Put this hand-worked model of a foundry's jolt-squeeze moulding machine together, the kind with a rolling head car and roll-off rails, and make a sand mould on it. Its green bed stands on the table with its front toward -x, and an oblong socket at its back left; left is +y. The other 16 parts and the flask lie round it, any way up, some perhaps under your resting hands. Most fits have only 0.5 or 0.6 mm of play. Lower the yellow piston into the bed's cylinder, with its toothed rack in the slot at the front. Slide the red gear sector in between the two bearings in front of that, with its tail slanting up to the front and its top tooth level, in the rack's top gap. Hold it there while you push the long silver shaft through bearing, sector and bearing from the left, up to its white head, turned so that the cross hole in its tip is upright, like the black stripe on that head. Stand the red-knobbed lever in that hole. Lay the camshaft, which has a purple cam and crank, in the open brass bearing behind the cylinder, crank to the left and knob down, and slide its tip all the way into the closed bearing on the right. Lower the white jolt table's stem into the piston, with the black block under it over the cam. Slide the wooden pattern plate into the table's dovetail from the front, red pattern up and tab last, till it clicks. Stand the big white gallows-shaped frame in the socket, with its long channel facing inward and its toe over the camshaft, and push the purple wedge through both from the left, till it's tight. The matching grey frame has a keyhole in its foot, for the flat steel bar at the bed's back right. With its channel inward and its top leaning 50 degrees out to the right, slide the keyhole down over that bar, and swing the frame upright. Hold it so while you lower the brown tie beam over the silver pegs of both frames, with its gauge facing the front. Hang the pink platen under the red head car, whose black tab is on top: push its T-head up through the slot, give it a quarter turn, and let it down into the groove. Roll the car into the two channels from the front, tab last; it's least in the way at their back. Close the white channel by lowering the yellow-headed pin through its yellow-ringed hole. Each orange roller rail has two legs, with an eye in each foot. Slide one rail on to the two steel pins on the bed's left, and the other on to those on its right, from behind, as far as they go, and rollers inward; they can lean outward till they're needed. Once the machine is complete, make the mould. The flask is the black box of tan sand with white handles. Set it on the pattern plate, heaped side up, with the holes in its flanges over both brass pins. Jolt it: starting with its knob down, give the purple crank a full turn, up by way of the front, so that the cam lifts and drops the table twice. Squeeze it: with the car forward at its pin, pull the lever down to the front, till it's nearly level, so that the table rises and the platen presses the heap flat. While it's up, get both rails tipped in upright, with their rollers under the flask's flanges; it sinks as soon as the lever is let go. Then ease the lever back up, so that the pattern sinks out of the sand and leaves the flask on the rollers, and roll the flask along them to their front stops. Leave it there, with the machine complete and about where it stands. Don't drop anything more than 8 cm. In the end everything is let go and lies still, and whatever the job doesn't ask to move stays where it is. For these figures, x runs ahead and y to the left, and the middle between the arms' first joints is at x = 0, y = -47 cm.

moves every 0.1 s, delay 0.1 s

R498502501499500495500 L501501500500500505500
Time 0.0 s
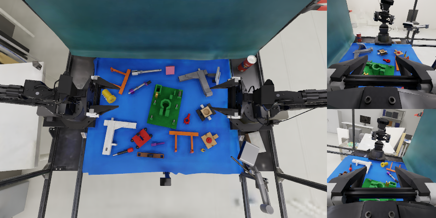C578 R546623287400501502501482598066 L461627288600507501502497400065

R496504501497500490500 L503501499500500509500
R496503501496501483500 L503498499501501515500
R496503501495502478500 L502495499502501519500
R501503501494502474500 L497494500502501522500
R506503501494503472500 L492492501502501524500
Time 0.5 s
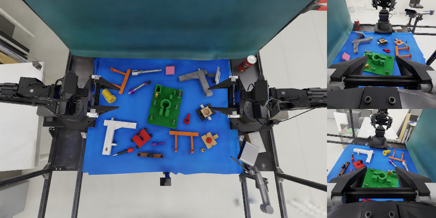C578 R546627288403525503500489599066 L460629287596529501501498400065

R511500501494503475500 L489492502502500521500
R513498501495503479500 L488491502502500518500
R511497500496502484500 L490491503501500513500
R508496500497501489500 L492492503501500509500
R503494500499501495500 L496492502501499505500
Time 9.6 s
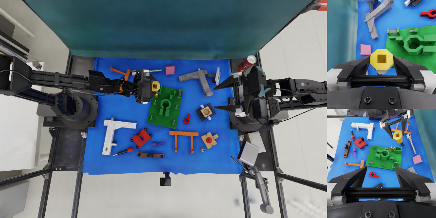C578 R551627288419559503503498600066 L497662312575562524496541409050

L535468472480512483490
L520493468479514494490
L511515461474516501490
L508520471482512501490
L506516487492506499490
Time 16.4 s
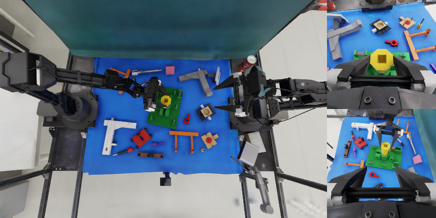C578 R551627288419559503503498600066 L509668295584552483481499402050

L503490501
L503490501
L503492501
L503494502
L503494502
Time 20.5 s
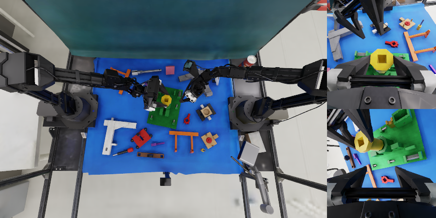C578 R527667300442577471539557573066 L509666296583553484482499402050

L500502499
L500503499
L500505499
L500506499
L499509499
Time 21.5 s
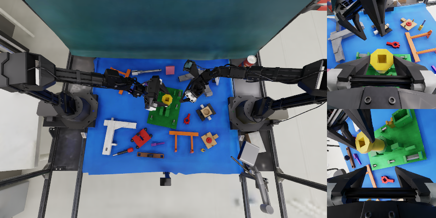C578 R527667300442576471539557573066 L510666296584552485482501402050

L496512498
L496511498
L496512497
L496510497
L498505498
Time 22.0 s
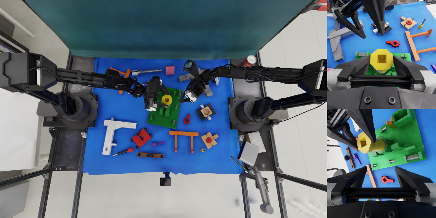C578 R527667300442576471539557573066 L510667296584553484481500402050

L497506499
L497506498
L498505499
L498505499
L499505499
L499504499
L498504500
L499504498
L498505499
L499504499
L499504499
L499504499
L499504500
L499504499
L499503499
L499504499
L499504499
L499504499
L499501499
L499497499
L499494499
L500490500
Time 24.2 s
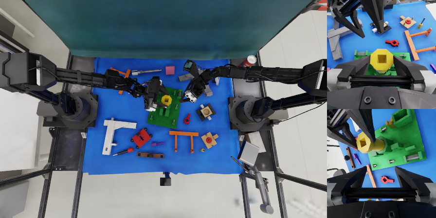C578 R527667300442576472539556573066 L509667295583554484481499402050

L501490501
L502489501
L503490501
L503490501
L503489501
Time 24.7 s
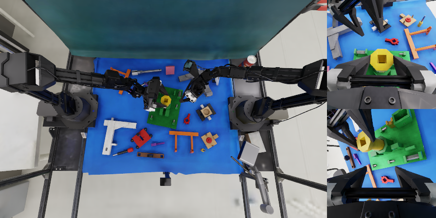C578 R527667300442576472539556573066 L509668295582555484481499402050

L502491501
L503490501
L503490501
L503491502
L503493502
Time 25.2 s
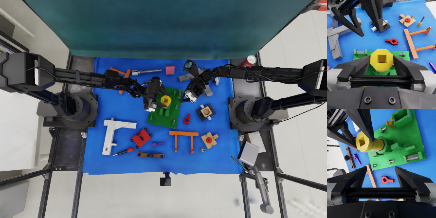C578 R527667300442576472539556573066 L509667295582555484481499402050

L502495502
L502496501
L501498502
hold
hold
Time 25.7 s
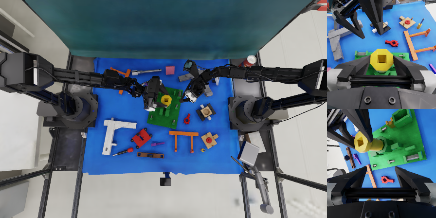C578 R527667300442576472539556573066 L509665295583554484481500402050

hold
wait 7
L500502500500500503490
L500502499500501505490
L499503500501501504490
L500503500
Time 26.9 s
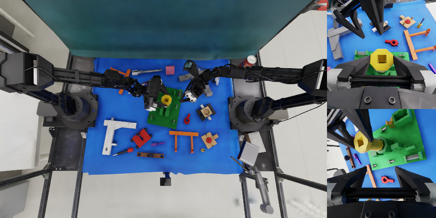C578 R527667300442576472539556573066 L509665295581556484481499402050

L500504500
L500505500
L500507500
L499509500
L499511499
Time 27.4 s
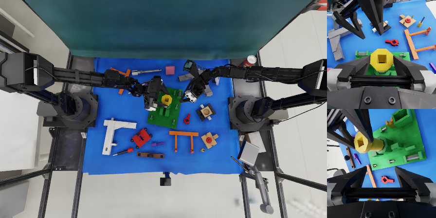C578 R527667300442576472539557573066 L510665295581556484480501402050

L499512499
L498511499
L497510499
L496510499
L497510498
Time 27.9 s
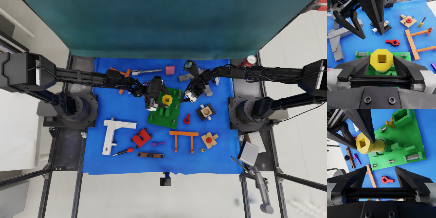C578 R527667300442576472539557573066 L510666296582555484480501402050

L496510499498499503490
L496510499
L497508499
L497506498
L497506499
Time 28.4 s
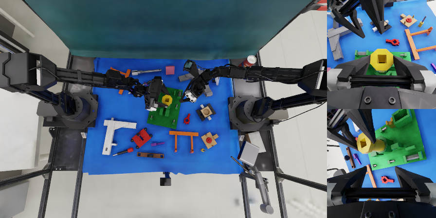C578 R527667300442576472539557573066 L510667296581556484481500402050

L497506499
L498505498
L498505499
L498506499
L498505499
L498505499
L498505499
L498505499
L498504499
L498505499
L498505499
L498505499
L498501499
L498498498
L499494499
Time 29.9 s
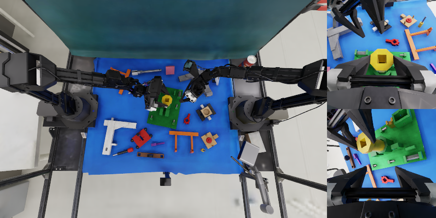C578 R527667300442576472539557573066 L510667296581556484482498402050

L499492500
L501490500
L502490499502501498490
L503490499501501497490
L503489499501501497490
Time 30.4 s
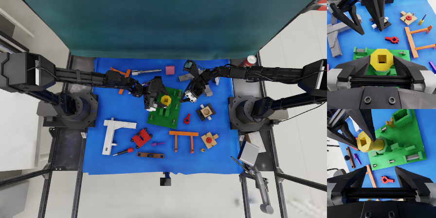C578 R527667300442576472539557573066 L509668295579559484482498402050

L503490500501501497490
L502491500
L502491500
L502491501
L502491501
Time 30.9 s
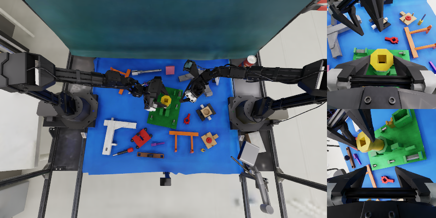C578 R527667300442576472539557573066 L509667295580558483481498402050

L502494500
L502496501
L502498500
L502497501
L502498501
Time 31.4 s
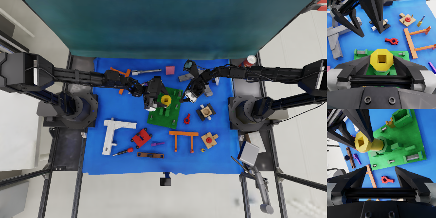C578 R527667300442576472539557573066 L509666295580557483481499402050

hold
hold
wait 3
L499501500501500503490
L498503500501500505490
L498503500502501504490
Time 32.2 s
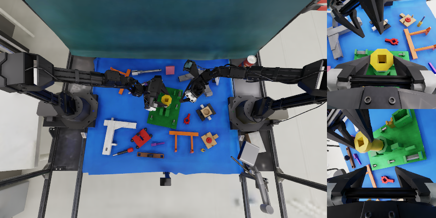C578 R527667300442576472539557573066 L509666295579559484481498402050

hold
hold
hold
hold
hold
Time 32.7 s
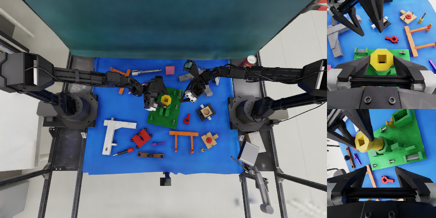C578 R527667300442576472539557573066 L509666295578561484480499402050

hold
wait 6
L500501500500499499490
L500503500
L500506499
L497510498
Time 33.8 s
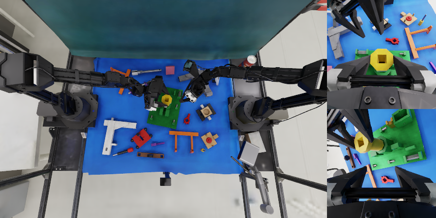C578 R527667300442576472539556573066 L510665296579559485481500402050

L497512498
L496515499
L495515498499500503490
L495516499499500503490
L494516498499501504490
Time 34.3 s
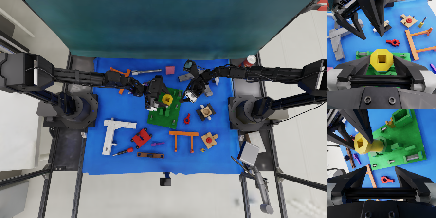C578 R527667300442576472539556573066 L510665296581557485481501402050

L494516499499500504490
L494515499499500504490
L495515499499500504490
L496511499
L498506500
